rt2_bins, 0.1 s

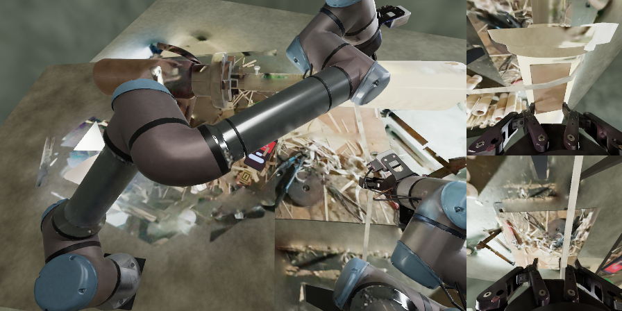R 362 -359 110, 51 0 -86, 0 100 0, 50. L 650 -326 283, 22 -58 -79, 96 -2 28, 64. Camera 74 -7 744, 47 12 -88, 12 -99 -7

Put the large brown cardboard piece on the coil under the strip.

0 128 128 128 128 128 128 109 128 128 128 128 128 128 101
